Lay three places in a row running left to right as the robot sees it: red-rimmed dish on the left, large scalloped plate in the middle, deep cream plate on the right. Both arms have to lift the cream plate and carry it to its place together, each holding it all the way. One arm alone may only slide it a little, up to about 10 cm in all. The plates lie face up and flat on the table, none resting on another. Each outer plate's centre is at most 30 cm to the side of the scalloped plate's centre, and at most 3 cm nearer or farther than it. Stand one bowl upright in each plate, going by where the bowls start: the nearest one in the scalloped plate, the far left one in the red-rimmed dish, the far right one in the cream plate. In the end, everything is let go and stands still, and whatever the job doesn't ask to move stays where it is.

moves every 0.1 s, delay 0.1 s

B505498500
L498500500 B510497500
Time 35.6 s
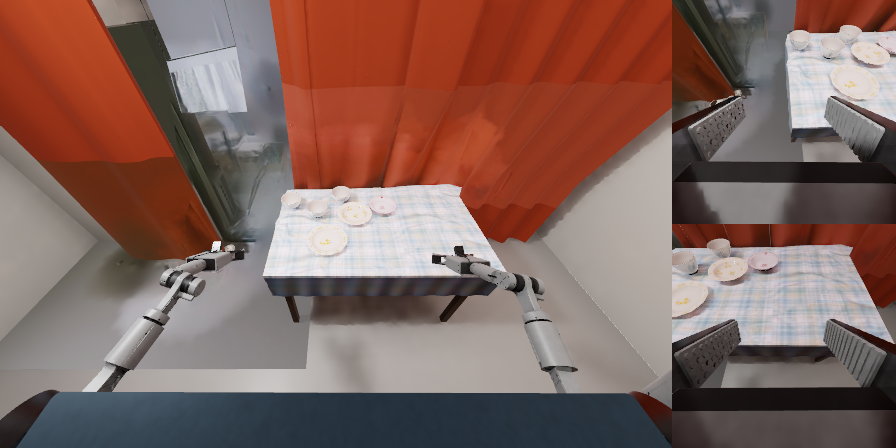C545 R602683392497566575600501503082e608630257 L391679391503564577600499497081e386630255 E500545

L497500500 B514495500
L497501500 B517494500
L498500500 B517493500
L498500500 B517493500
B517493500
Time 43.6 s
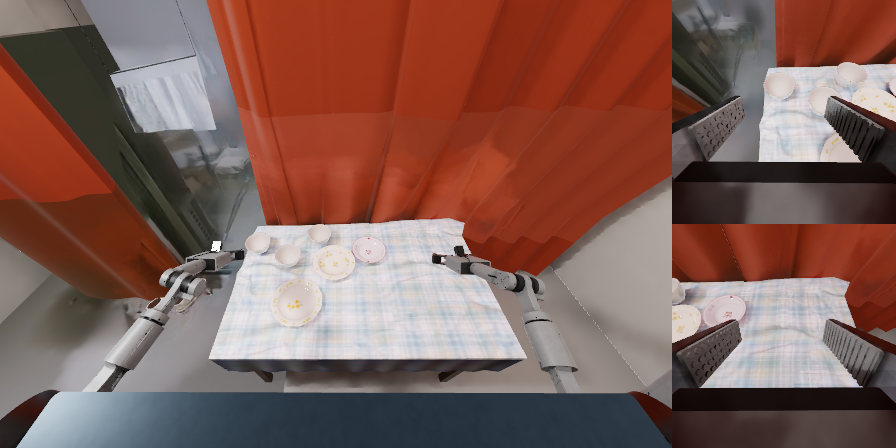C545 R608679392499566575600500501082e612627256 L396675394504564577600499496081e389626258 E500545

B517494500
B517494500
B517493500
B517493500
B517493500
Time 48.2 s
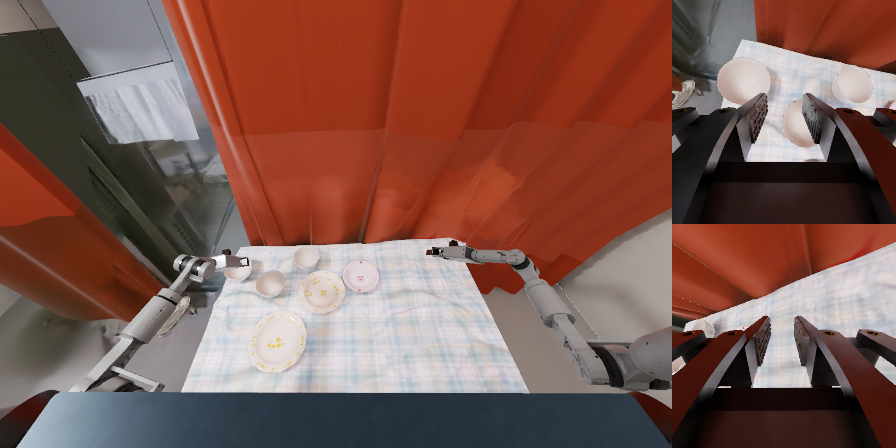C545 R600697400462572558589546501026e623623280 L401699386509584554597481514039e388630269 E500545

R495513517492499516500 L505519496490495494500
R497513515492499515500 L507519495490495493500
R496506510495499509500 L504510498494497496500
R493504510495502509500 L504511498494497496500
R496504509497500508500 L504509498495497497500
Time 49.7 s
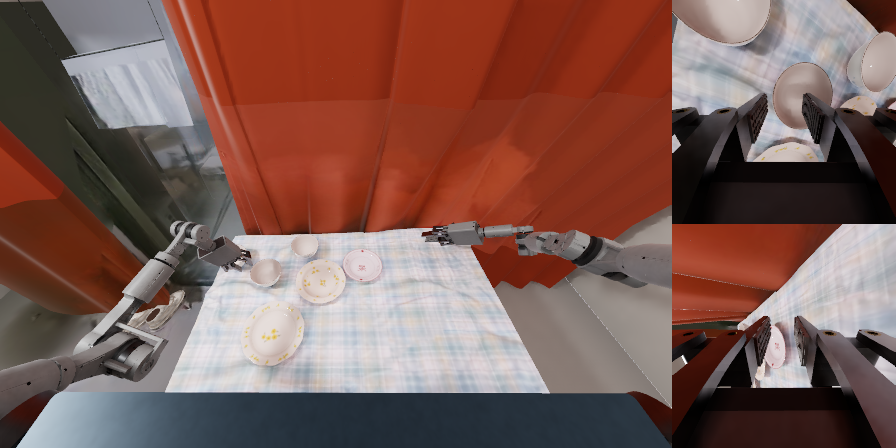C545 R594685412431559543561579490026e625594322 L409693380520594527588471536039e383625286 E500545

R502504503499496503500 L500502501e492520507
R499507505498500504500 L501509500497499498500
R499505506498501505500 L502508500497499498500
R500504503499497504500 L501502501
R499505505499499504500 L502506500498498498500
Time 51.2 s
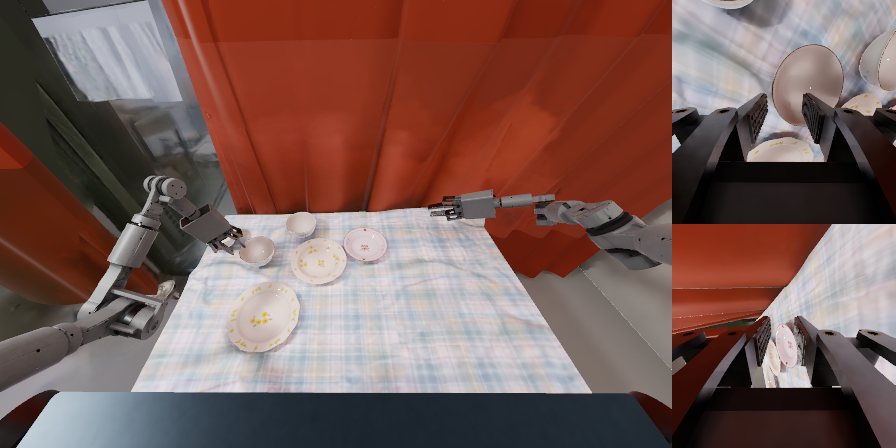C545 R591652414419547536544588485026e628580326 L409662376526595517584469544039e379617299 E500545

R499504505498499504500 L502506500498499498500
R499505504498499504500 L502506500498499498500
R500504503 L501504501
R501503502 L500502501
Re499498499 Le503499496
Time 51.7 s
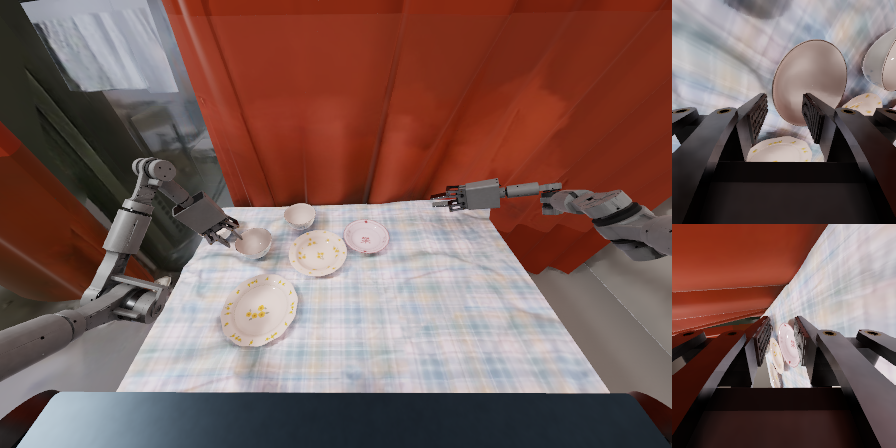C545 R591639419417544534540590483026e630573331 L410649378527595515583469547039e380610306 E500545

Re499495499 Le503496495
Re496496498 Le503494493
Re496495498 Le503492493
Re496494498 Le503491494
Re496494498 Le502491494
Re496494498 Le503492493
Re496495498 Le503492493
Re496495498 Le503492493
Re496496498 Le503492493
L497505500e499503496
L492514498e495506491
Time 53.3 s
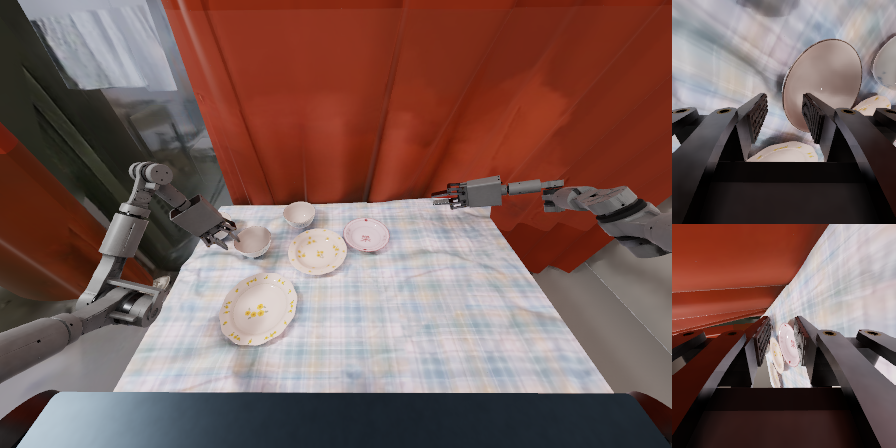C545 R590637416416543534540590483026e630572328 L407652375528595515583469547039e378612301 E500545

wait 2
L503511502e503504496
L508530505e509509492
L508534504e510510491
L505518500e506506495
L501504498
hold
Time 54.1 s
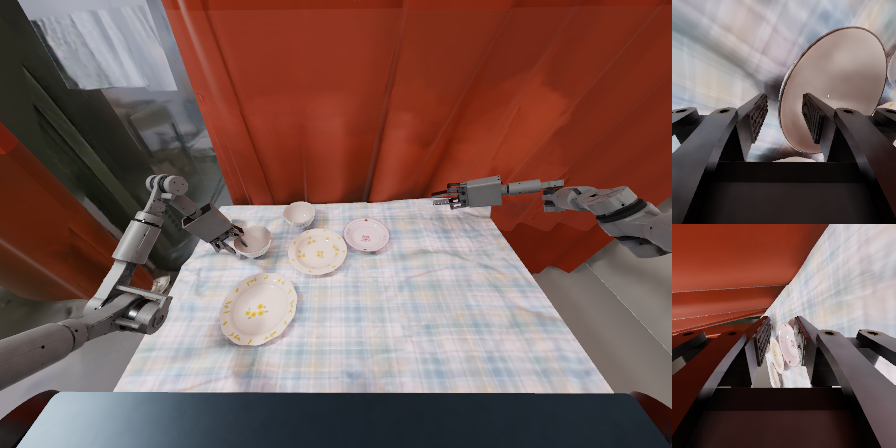C545 R590637416416543534540590483026e630572328 L410662377528595515582468547039e381615299 E500545

hold
hold
hold
L500501500500500500461
L500501500500500500461
L500501500500500500472
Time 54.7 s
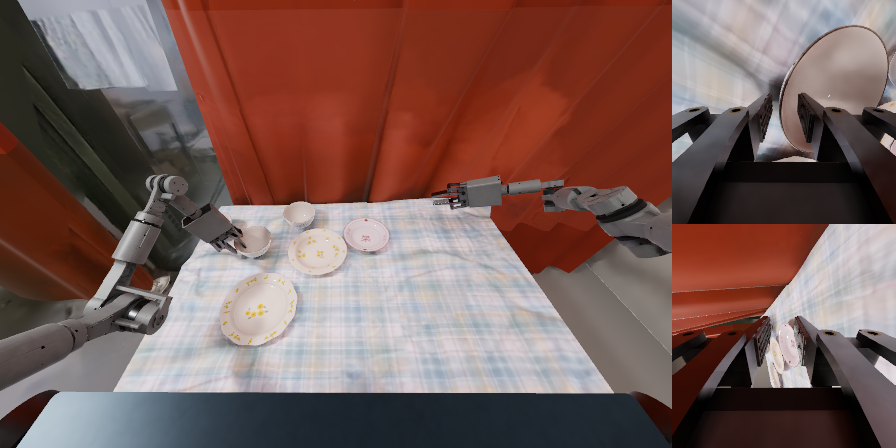C545 R590637416416543534540590483026e630572328 L410662377528595515582468547019e381615299 E500545

L500500500500500500492
hold
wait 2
L500493500
L500486500
L500468501
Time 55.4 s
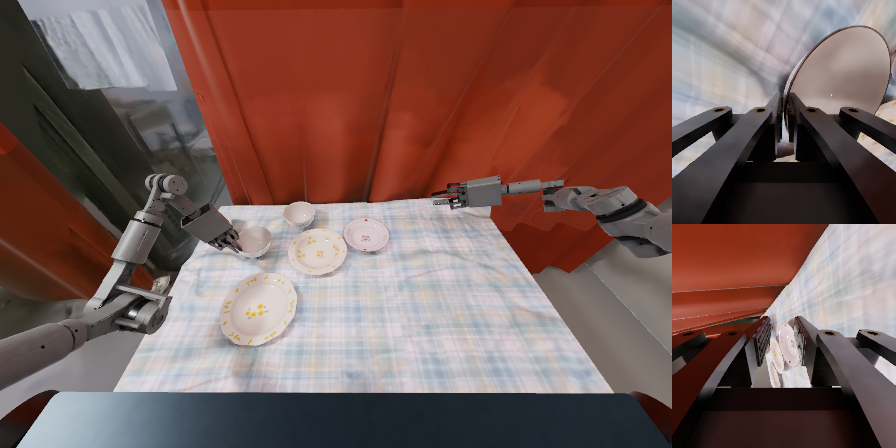C545 R590637416416543534540590483026e630572328 L409661376527595514583469547005e381614300 E500545

L500452501
L500470503
L500493502
hold
hold
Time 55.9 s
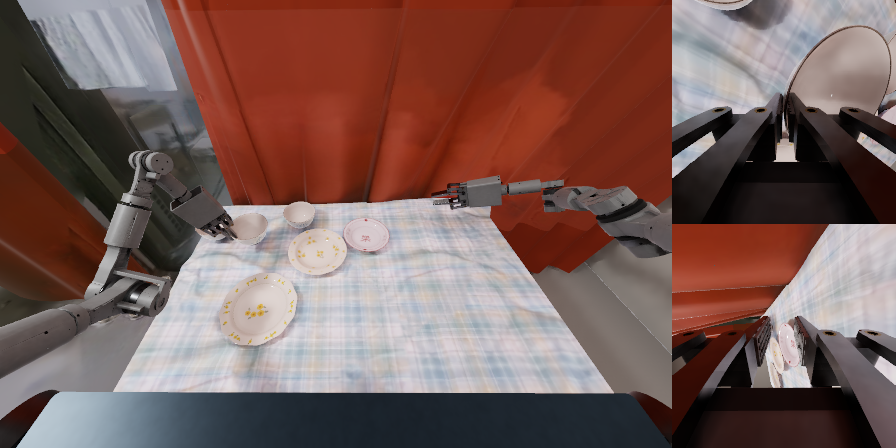C545 R590637416416543534540590483026e630572328 L409647377527595515583469547005e381609306 E500545

hold
hold
hold
L502498499501502501496e497501499
L507495494504509501496e489500496
L512492485506518501496e477499492
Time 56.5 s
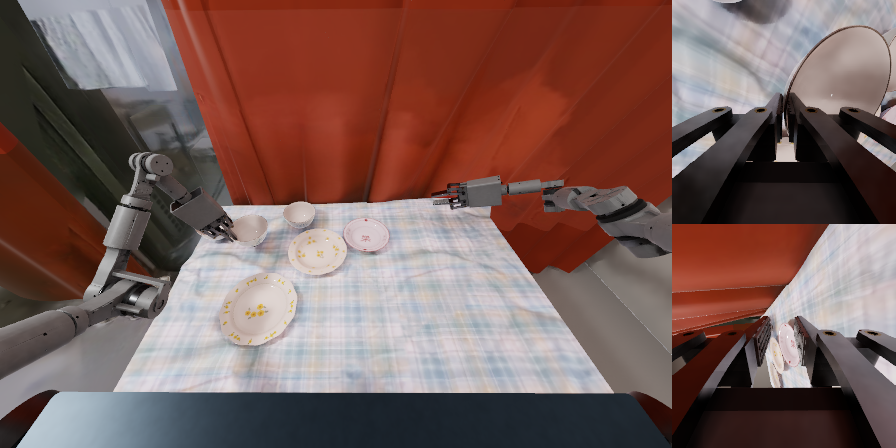C545 R590637416416543534540590483026e630572328 L410647376528595515584468544005e379610305 E500545

L517495471505525503496e469496489
L522501455504531503496e465494487
L521508440501533503496e463493484
L520513427496533503496e465491485
L513517424494530503496e470491486
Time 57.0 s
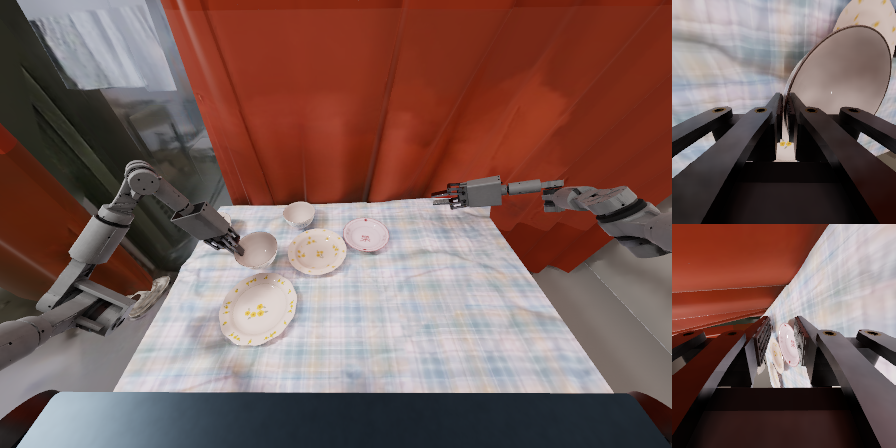C545 R590637416416543534540590483026e630572328 L422645353532595506595468492005e364607299 E500545

L506515435494523502496e477493487
L501510459495513501496e486496492
L499505485498504500496e494499496
L499501497
hold
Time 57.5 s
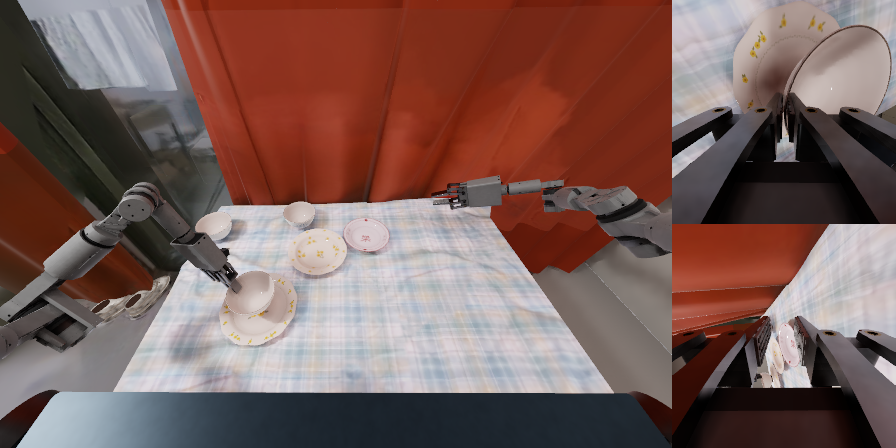C545 R590637416416543534540590483026e630572328 L424650330529595489589469467005e354604294 E500545

hold
hold
L500509500
L500516500
L500515499
L500512499
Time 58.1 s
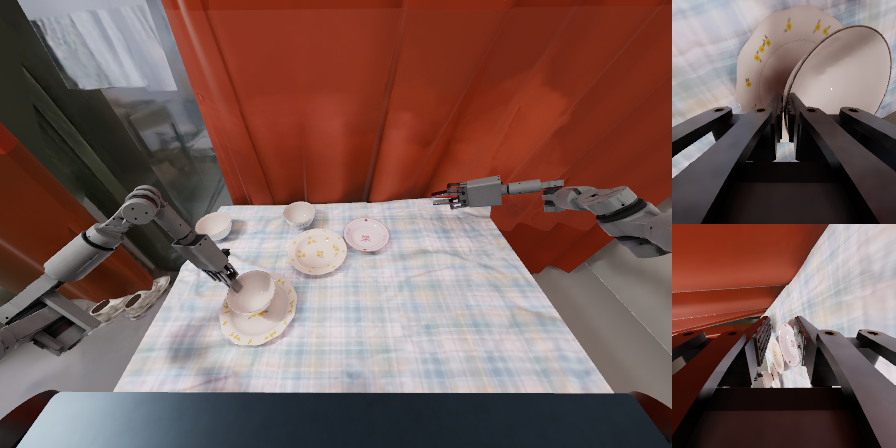C545 R590637416416543534540590483026e630572328 L424653331529595490589469467005e354605293 E500545

L499510499
L499508499
L500507499
L500506500
L500506500
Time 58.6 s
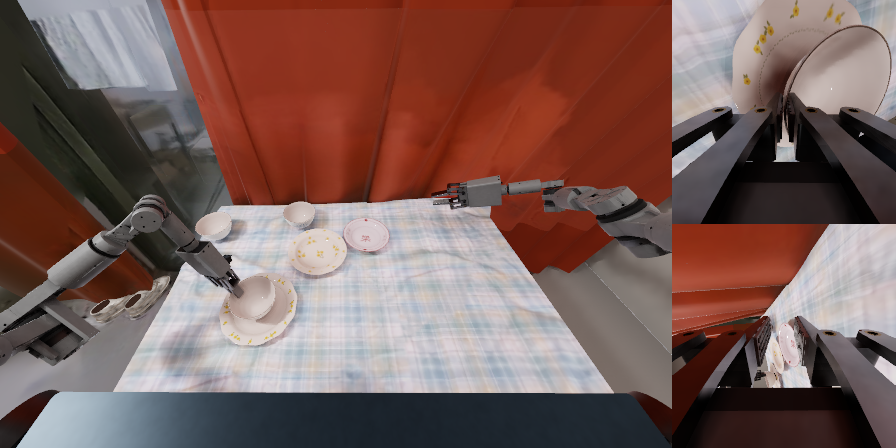C545 R590637416416543534540590483026e630572328 L423658330529595489589469468005e353607290 E500545

L500506500
L499505500
L500503499
L500501500
hold
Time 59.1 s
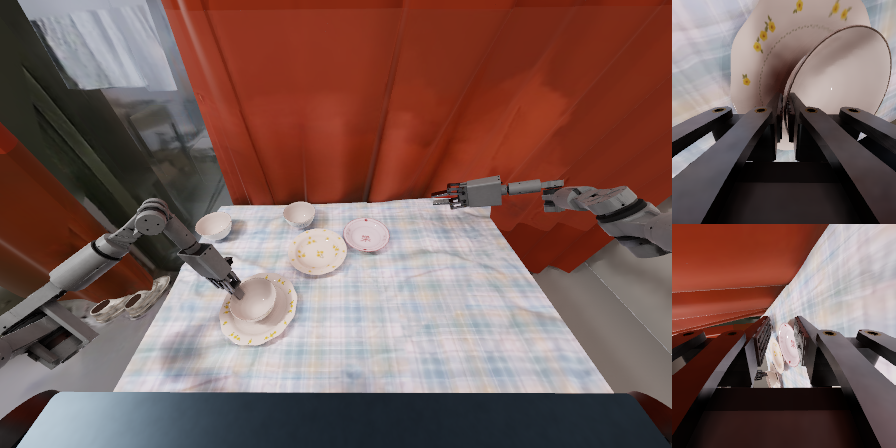C545 R590637416416543534540590483026e630572328 L423661330529595489589469468005e354607289 E500545

hold
L500500500500500500537
L500500500500500500537
L500501500500500500532
L500501500500500500513
hold
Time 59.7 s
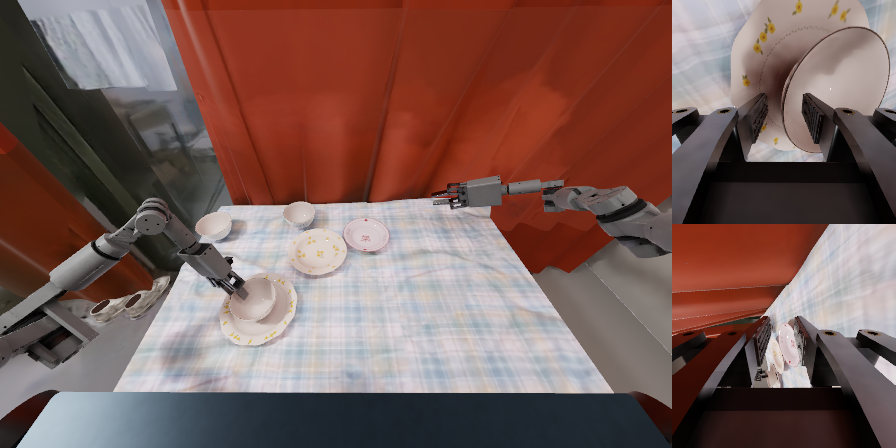C545 R590637416416543534540590483026e630572328 L424660330529595489589469468039e354607290 E500545

hold
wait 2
L494481502
L488462504
L486464512
L484473518
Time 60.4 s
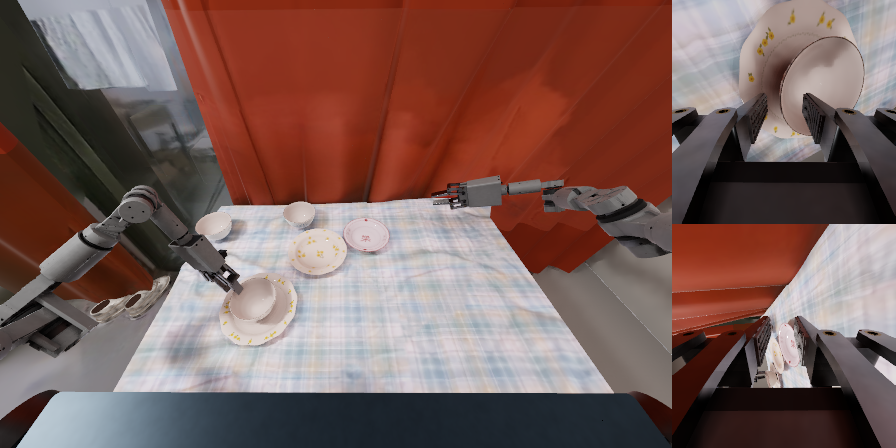C545 R590637416416543534540590483026e630572328 L421651331530595489589468467040e352604293 E500545

L482475520
L479475522
L477475525
L475475527
L486485516
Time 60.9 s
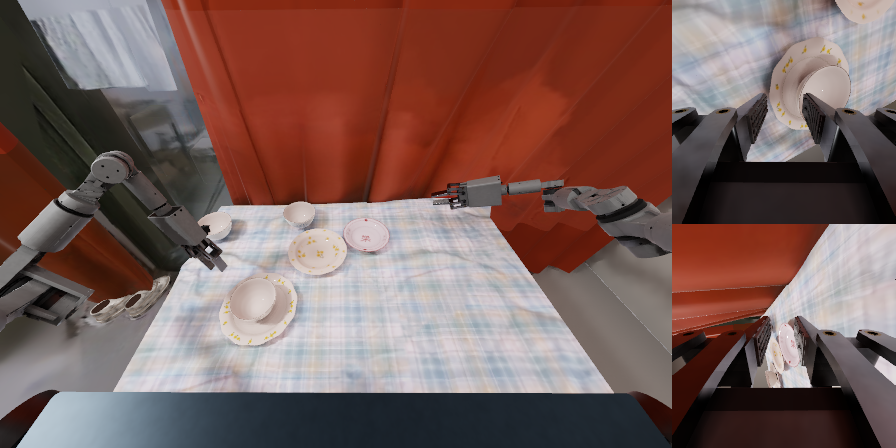C545 R590637416416543534540590483026e630572328 L410637342530595489589468467040e348595301 E500545

L497496505
hold
hold
hold
L508502503500499497500e504504500
L528505514500498488500e511514498
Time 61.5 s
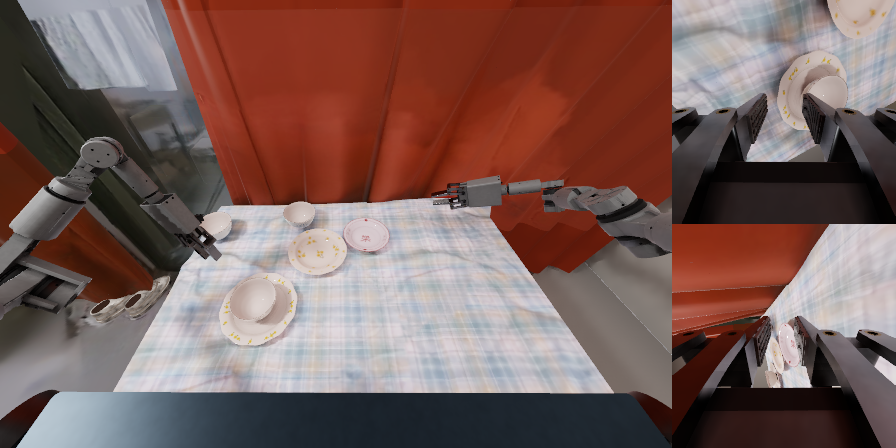C545 R590637416416543534540590483026e630572328 L408634346531595491589468467040e348592303 E500545

L548509527500495477500e521526495
L559513537500490469500e529536489
L560516544500485466500e535541484
L551524545499482468500e539541480
L542532540498480471500e541538478
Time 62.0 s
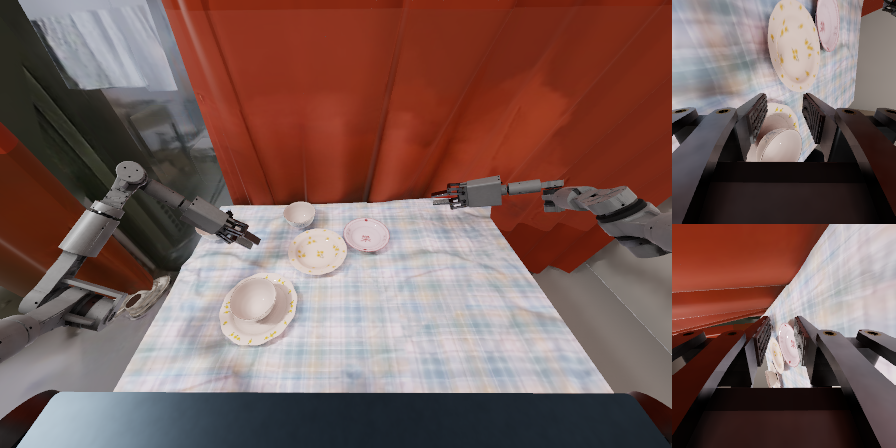C545 R590637416416543534540590483026e630572328 L435640365573568501567428480040e361607298 E500545

L531538531496481476500e538532477
L520538520495484483500e530523481
L510527510497490491500e518514487
L505512501499497497500e507506495
L501502499
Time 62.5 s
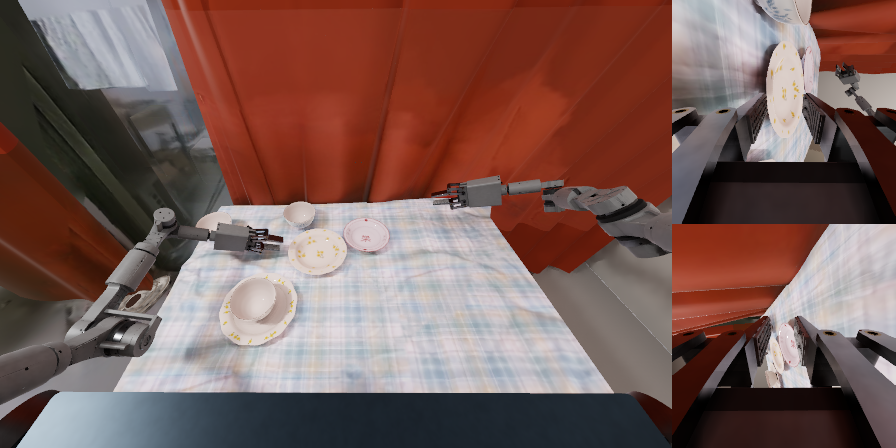C545 R590637416416543534540590483026e630572328 L448657376588542520543410499040e377620288 E500545

hold
hold
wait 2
R499502500e498502501
R497507502499500498500e493505501
R492514504498501496500e485510502
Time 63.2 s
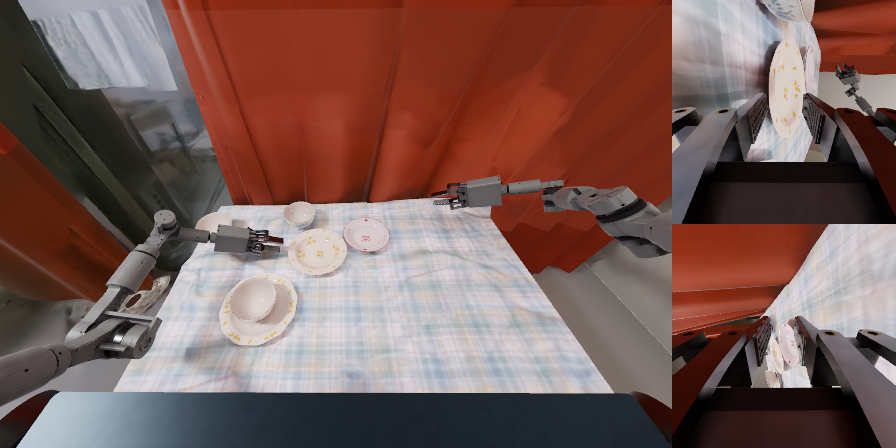C545 R591638416417544534541590483026e629573328 L448657376588542520543410499040e377620288 E500545

R486517506498501495500e479516502
R477518507498500494500e473518501
R465515507499499494500e468520500
R453506508502497494500e465523497
R438499506504494494500e462521496
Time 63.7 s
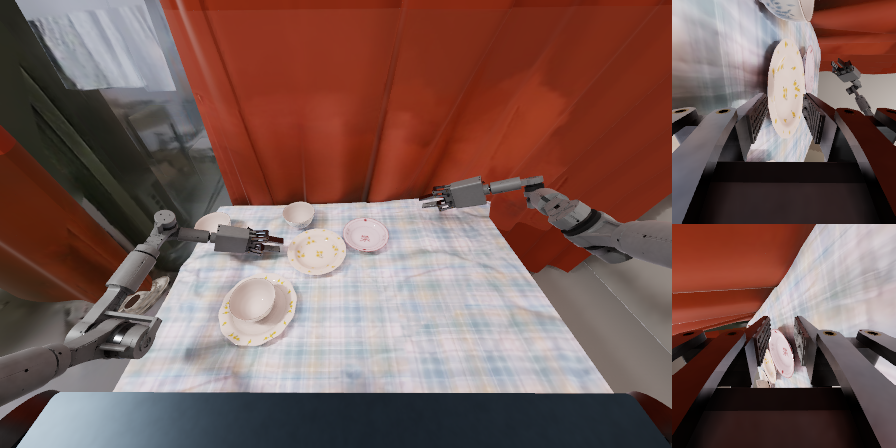C545 R579644421422553533549585480026e616582328 L448657376588542520543410499040e377620288 E500545

R421491499505491497500e460519495
R406481491506489499500e458520492
R395470482508487501500e457520489
R388462469509485503500e459518487
R387458456508484505500e461515486
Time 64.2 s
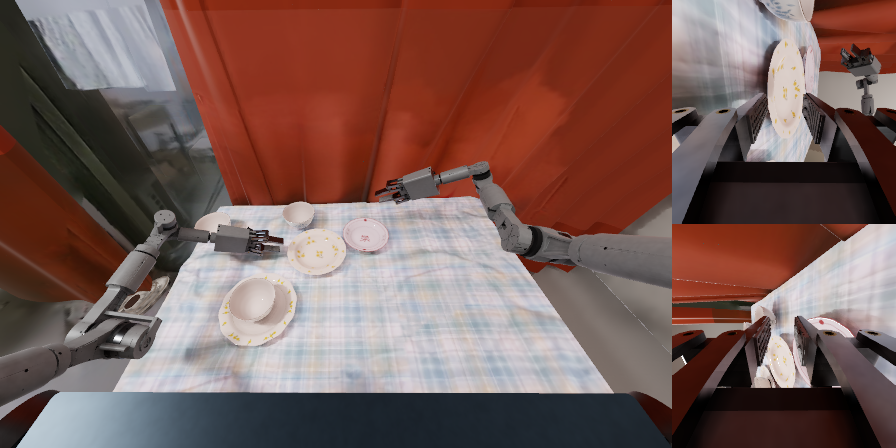C545 R532634417418552524553585500026e594592324 L448657376588542520543410499040e377620288 E500545

R396457448507484506500e466512487
R408460442505485506500e470509488
R427464445504487506500e476507489
R448473456503490505500e482505492
R470484472502494503500e490502496
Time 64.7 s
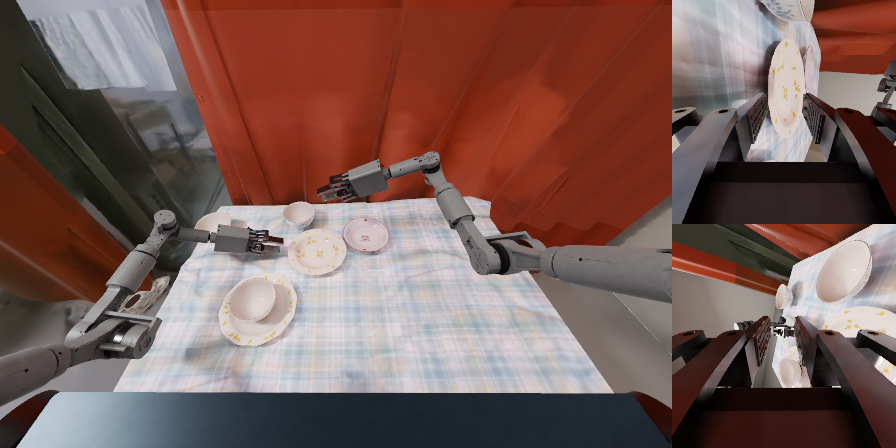C545 R482612390409540506540589522026e578598317 L448657376588542520543410499040e377620288 E500545

R489495490e496500499
R498500499
hold
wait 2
R503506502499501499500e503502499
R511521508498506497500e512511494
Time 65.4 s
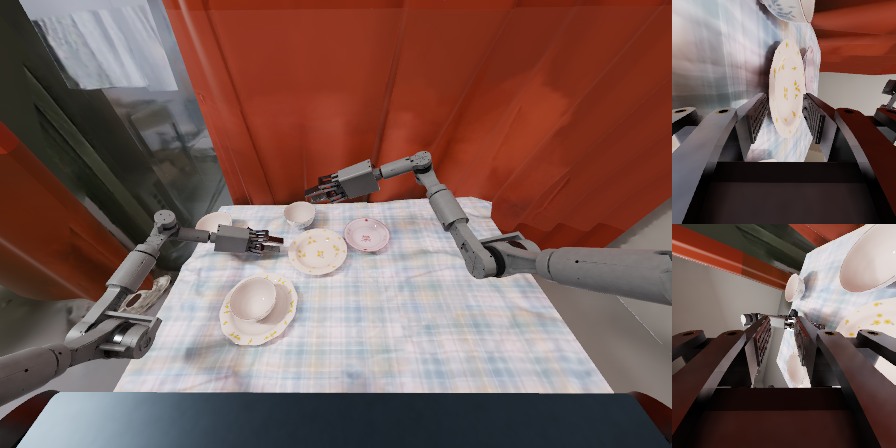C545 R477609385408538503538589524026e577599315 L448657376588542520543410499040e377620288 E500545

R521539514497513495500e523522486
R530554515497518494500e534530478
R536562509496519494500e542534471
R539566497495519496500e546534464
R537563483495519499500e550533456
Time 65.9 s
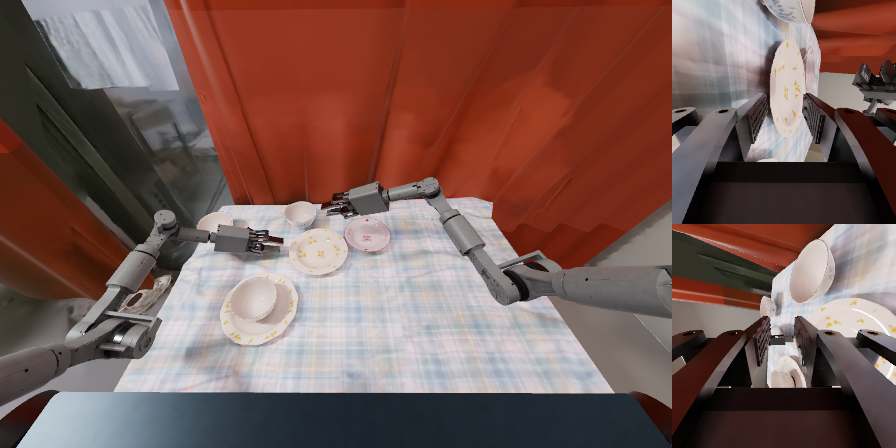C545 R490632391415546527549587505026e592611305 L448657376588542520543410499040e377620288 E500545

R531554469495516501500e550528452
R526547457494513504500e547522451
R520537450493511506500e543516453
R513525452494509506500e535510459
R508515459495505506500e526506468
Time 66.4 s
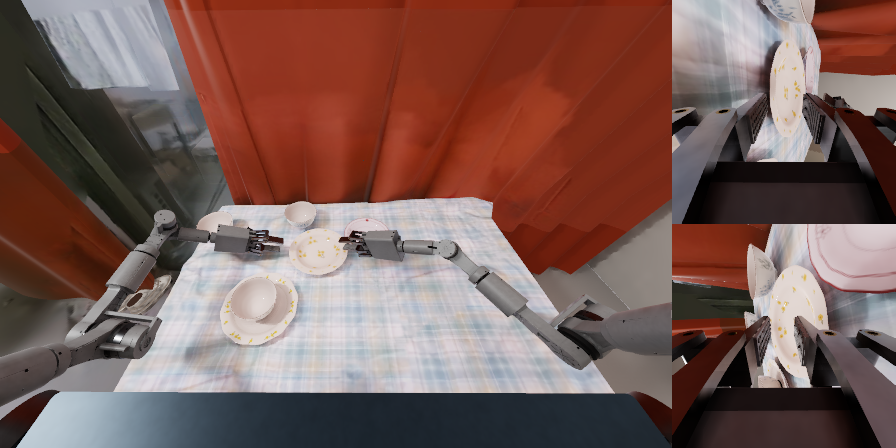C545 R504655373422544544541590483026e615623282 L448657376588542520543410499040e377620288 E500545

R505509474496502504500e515503481
R502504490e506501493
R501502498
hold
hold
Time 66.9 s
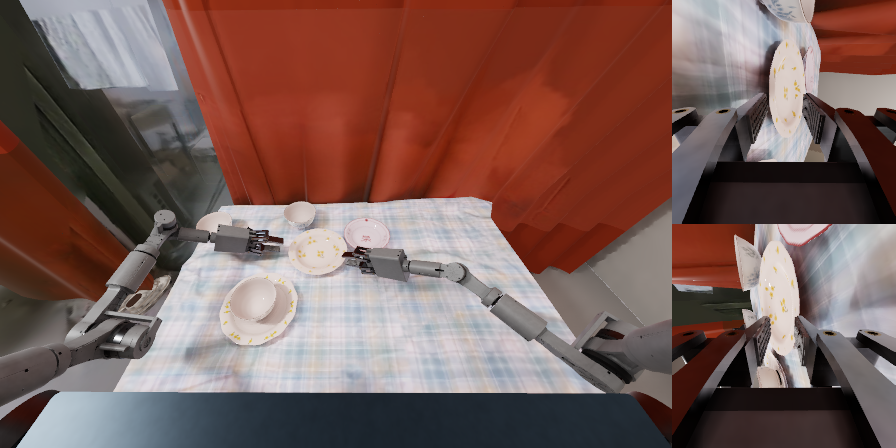C545 R506659363422543545537590477026e622624274 L448657376588542520543410499040e377620288 E500545

hold
R499508502 L506511502500500500488
R498515504 L511520503500500500488
R497515504 L510519503499500500491
R498510502 L507512502
R495506503 L508507502
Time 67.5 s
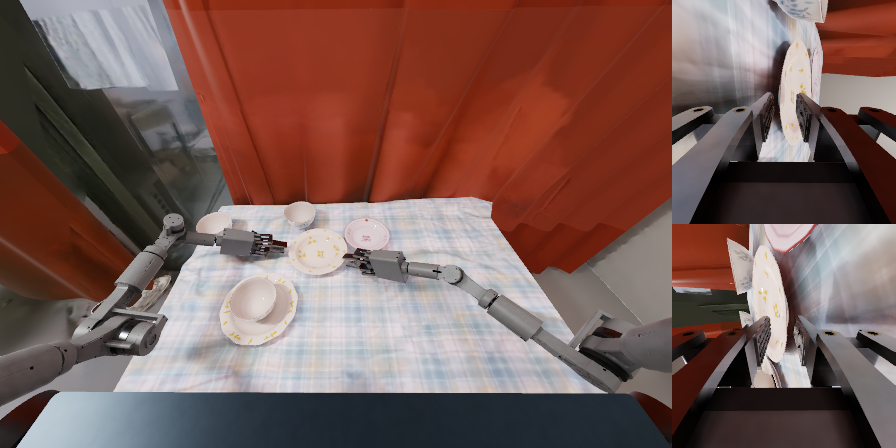C545 R506664365422544545537590477026e621624275 L450663378588542521543410500025e379620289 E500545

R492506504 L510505502
R491504504 L509504502
R493504503 L507504501
R495502503 L506504501
R496502503 L505503501
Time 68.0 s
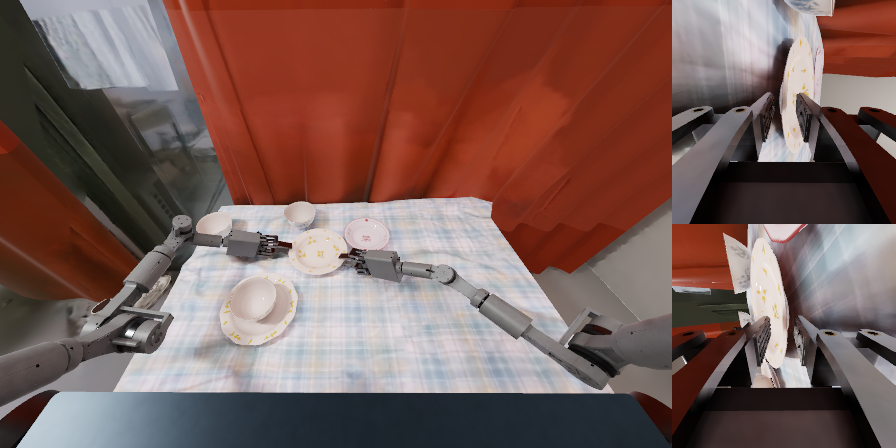C545 R503666367422543545537590478026e617625276 L454666379588542521543410500025e382620290 E500545

R495503502 L504502501
R495502502 L504502501
R496502502 L505503501
R497502501 L504502501
hold
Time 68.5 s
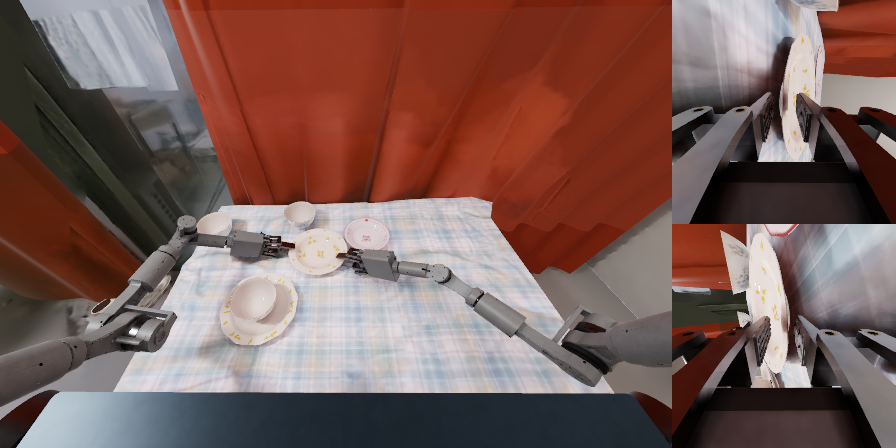C545 R501667368422543545537590478026e615625277 L456667380588542521543410500025e384620291 E500545

hold
hold
hold
R500500500500500500474 L500501500500500500475
R500500501500500500474 L500501500500500500475
R500501500500500500484 L500500500500500500484
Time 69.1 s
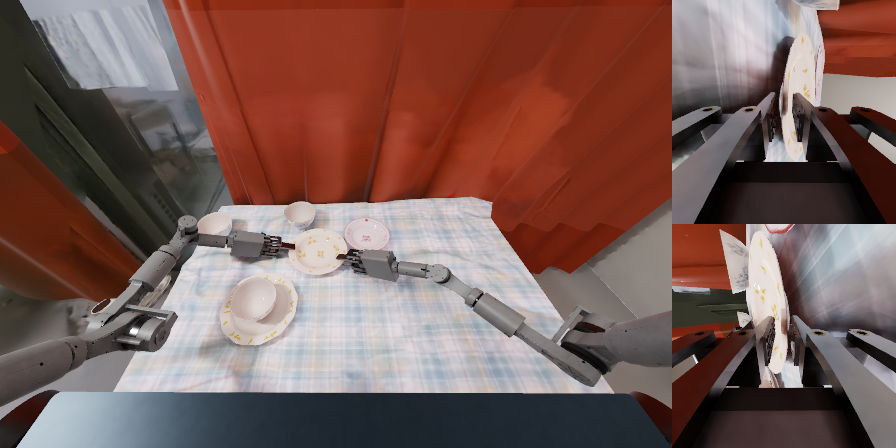C545 R500667368422543545537590478011e615625277 L456667380588542521543410500012e384620291 E500545

R500501500500501500494 L500500500501500500494
R500500500500500500494 L500501500500500500494
R500500500499500500494 L500501499500500500494
R500488501 L500487500
R500475499 L500475500
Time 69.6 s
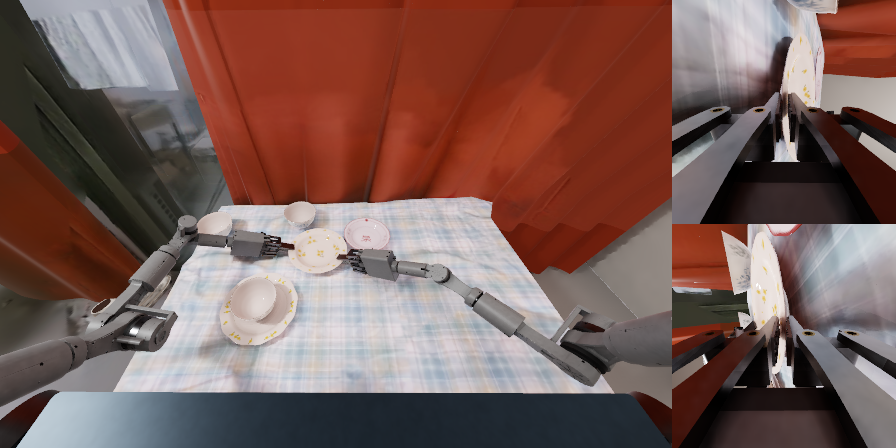C545 R500666368422543545536590476006e615625278 L456666380588542521543410501007e384620291 E500545

R501483501 L500484500
R500495502 L500496501
hold
hold
hold
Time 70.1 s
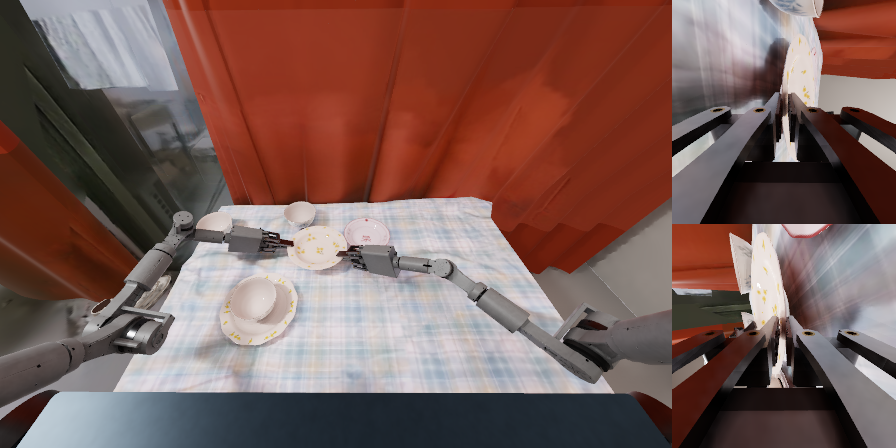C545 R500661368422544545536590475006e617624279 L456661380588542521543410502007e383621288 E500545

hold
R509488490501494500494 L506486481501495501495
R517474479501489500494 L512473463500490501495
R520471477501488499494 L514474454499489499494
R519472478501488499494 L514475454500488499495
R519472478501488499494 L515475454500488500495e502511438
R519473478501488499494 L517475453499488500495e502506441
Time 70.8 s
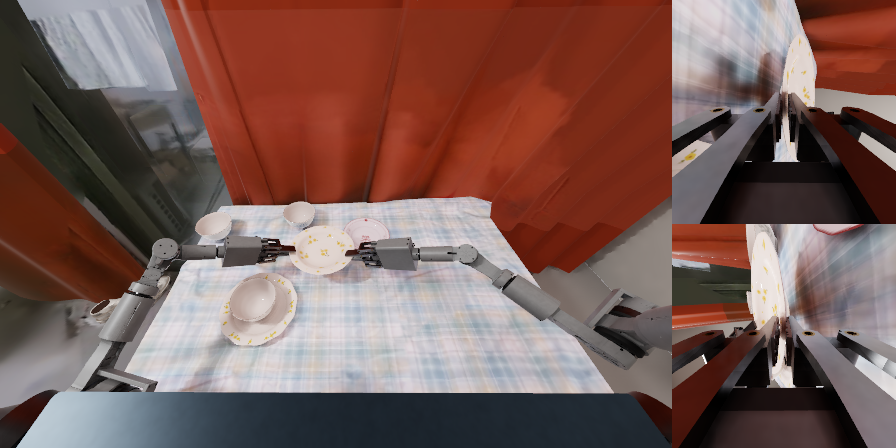C545 R508647358415543530540590483006e631617283 L463647361582543538543410509007e386630261 E500545

R516481482501489499494 L516484458499491500495
R513489485501491499494 L514491465499492499495
R512491485501491500494 L514492468499492500495e515498454
R508494490501494500494 L509495479499495500495e496496474
R508500490502494500494 L509502478500495500495
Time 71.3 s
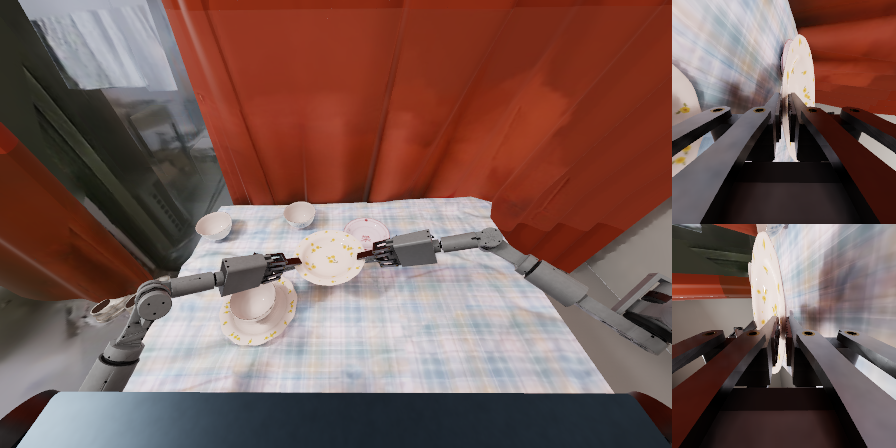C545 R515639348411543514542590490006e641610286 L470638343574543552540410517007e392631235 E500545

R509503485501492500494 L511505471500492500495
R511505483500491499494 L514507466499491499495e515485444
R507503489501494500494 L511504477499494499495e495489468
R506507490501495500494 L508510477498495500495
R509512486501492500494 L512512473499493500495
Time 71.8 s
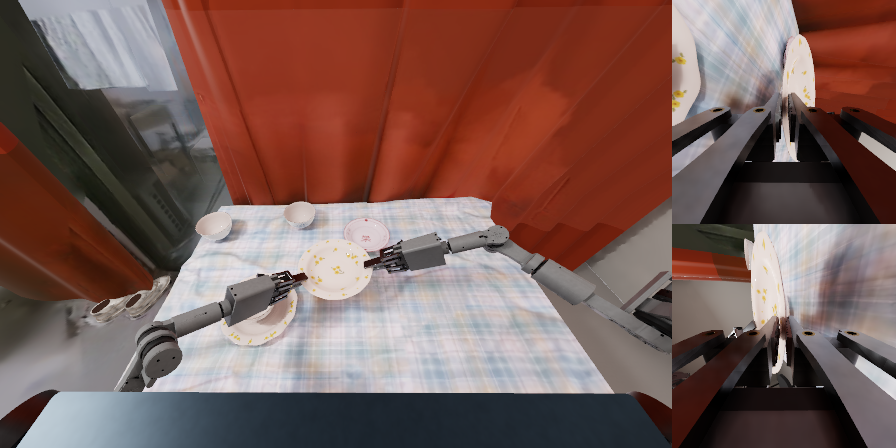C545 R520640342410543503543590497006e643609286 L475640331567543561538410521007e396625215 E500545

R510513484500491500494 L513516468498492500495e497479459
R506508490501494500494 L511511476498495499495e494487476
R504515493501496500494 L507518483499496500495
R505526490501495500494 L508526483500495500495
R505528489500495500494 L508531480499495500495
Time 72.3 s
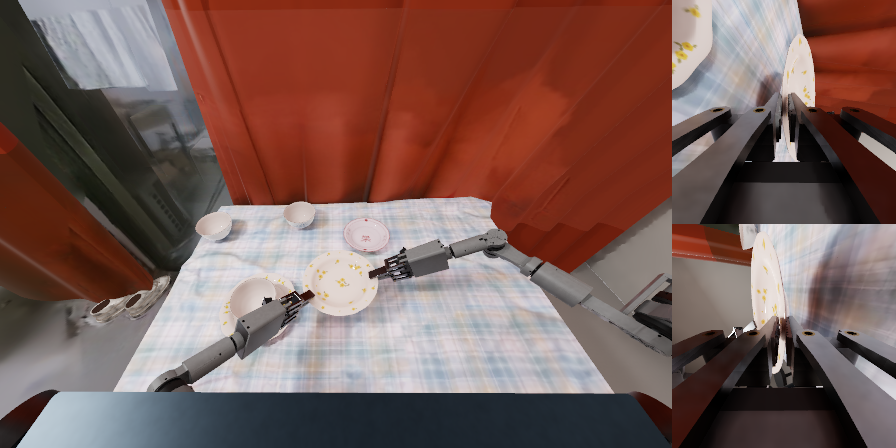C545 R523647336410543493543590503006e643609285 L480647320559542569536410524007e397618200 E500545

R503517494500497500494 L506521486498497499495
R502517497501498500494 L504520491
R502521496501497500494 L503521494500498500495e498499499
R501520496 L502521494
R500516497 L502518493499499500495
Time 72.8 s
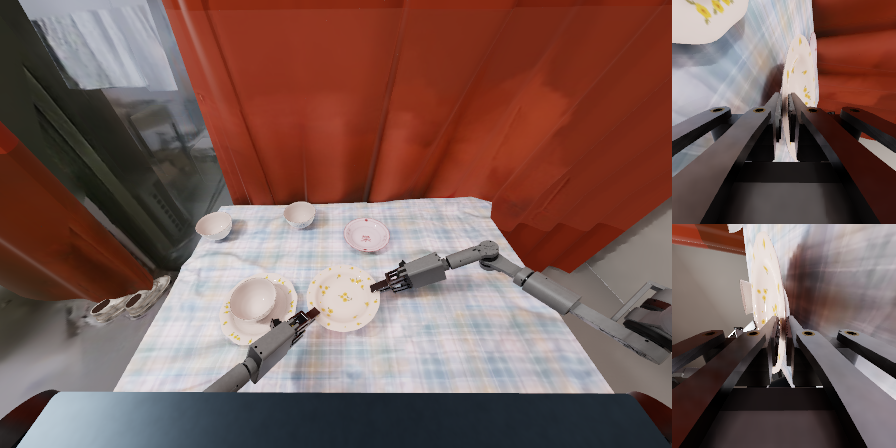C545 R525659332411543488543590504006e640612283 L483659314556543571534410527007e397614194 E500545

R501512498501498500494 L501514495
R501510498 L501512496499499500495
R500508499 L501509498
R500504499 L501506499
R500504499 L500505499
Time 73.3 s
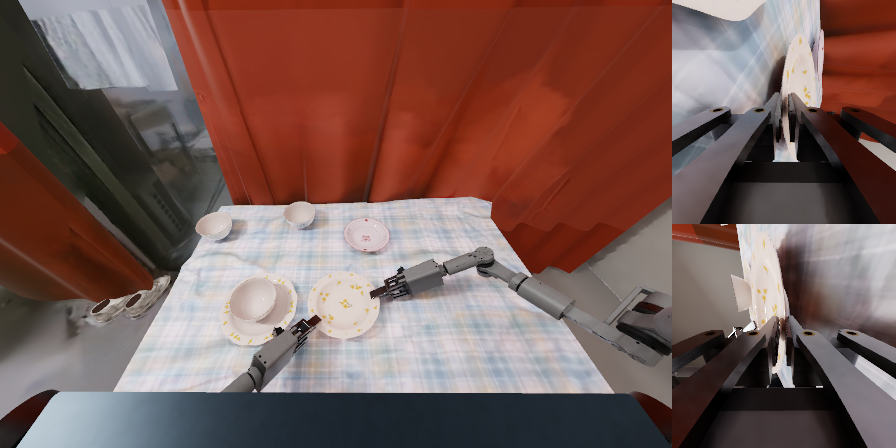C545 R525664331411543486543590504006e637614282 L484664312554543572534410528007e397614194 E500545

R500505499 L500505499500499499495
R500505499 L500506499
R500505499 L500507499
R500506499500499500494 L500506499
R500504500 L500504499
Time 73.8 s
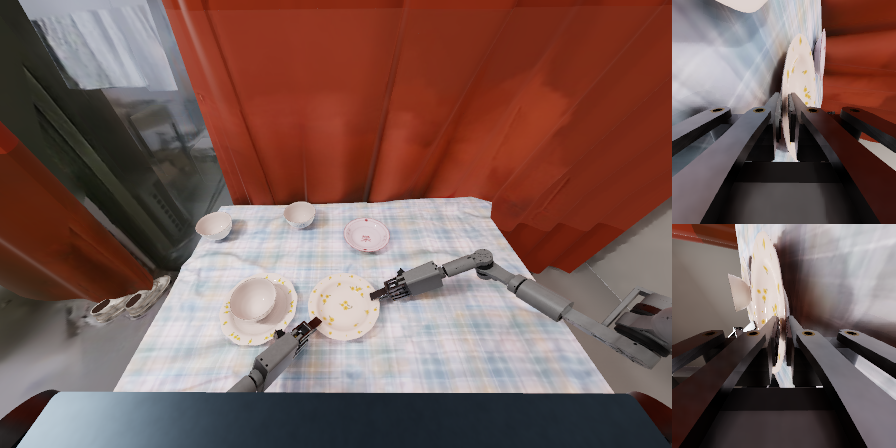C545 R525666331411543486543590505006e637615282 L484666312554542573534410527007e397614194 E500545

L500502500
hold
hold
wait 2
R500501499500500500522 L500501499499499500536
R500500499500500500523 L500500499499499500536
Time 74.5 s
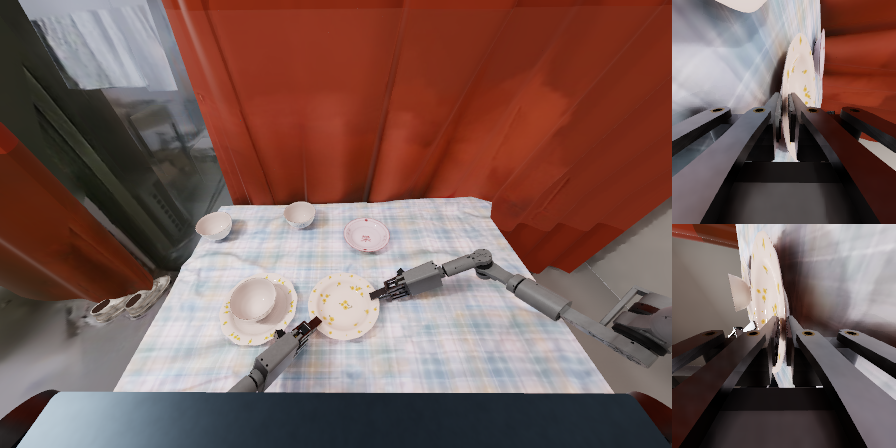C545 R525667331411543486543590506007e636615282 L484667312554542573534410527008e397614194 E500545

R501498500500500500520 L499498498499499499531
R503496501500500500505 L497497497500499499512e483504506
R516491503 L490491487e474497499
R527485505 L484486478
R518491505 L489491486
